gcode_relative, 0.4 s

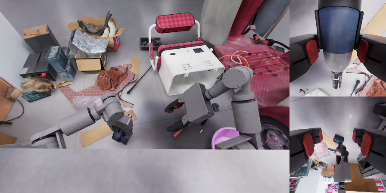R 468 -155 335, 0 45 -89, -100 0 0, 106. L 436 158 162, -1 1 -100, 43 90 0, 54. Base. Camera 139 0 1067, 57 0 -82, 0 -100 0

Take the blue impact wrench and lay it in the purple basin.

T2 G91 G1 X-0.3 Y-2.1 Z0.2 A-0.1 B0.0 C0.0 S27.1
